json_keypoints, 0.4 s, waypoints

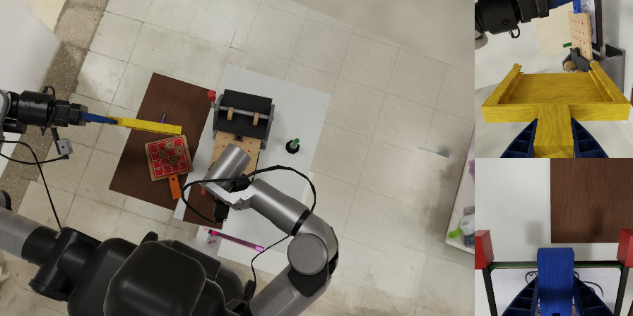R 330 -39 96, -2 -1 -100, -21 98 0, 29. L 348 306 257, 30 -92 -25, 10 29 -95, 29. Camera 228 -119 1245, 16 8 -98, 41 -91 0
{"right": {"points": [333.0, -38.4, 216.4, 335.6, -63.1, 96.4, 325.2, -15.2, 96.4]}, "left": {"points": [312.4, 416.4, 287.0, 350.6, 312.8, 234.0, 345.9, 298.8, 280.6]}}

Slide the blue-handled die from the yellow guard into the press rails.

{"right": {"points": [344.6, -33.8, 217.0, 343.8, -43.6, 97.0, 339.5, -24.1, 97.1]}, "left": {"points": [312.4, 416.5, 286.7, 349.1, 308.7, 247.5, 347.2, 303.0, 266.6]}}
